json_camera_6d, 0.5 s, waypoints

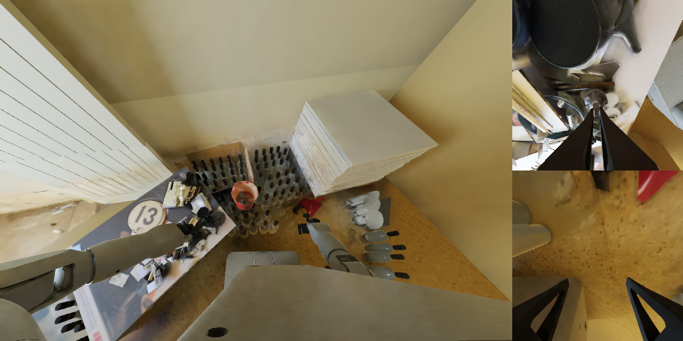R 368 451 1080, -2 51 86, 100 0 2, 89. L -350 404 867, -2 52 85, 77 55 -32, 9. Base. Camera 1003, 1 -51 -86
{"right": {"position": [0.368, 0.451, 1.080], "rotation": [-0.006, -0.860, 0.510, 1.000, 0.003, 0.017], "gripper": 0.089}, "left": {"position": [-0.350, 0.404, 0.867], "rotation": [0.638, -0.652, 0.409, 0.770, 0.552, -0.322], "gripper": 0.009}, "base": [0.000, 0.000, 0.000]}

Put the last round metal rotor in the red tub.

{"right": {"position": [0.368, 0.451, 1.080], "rotation": [-0.007, -0.860, 0.510, 1.000, 0.002, 0.017], "gripper": 0.089}, "left": {"position": [-0.324, 0.349, 0.829], "rotation": [0.632, -0.669, 0.391, 0.775, 0.552, -0.308], "gripper": 0.000}, "base": [0.000, 0.000, 0.000]}
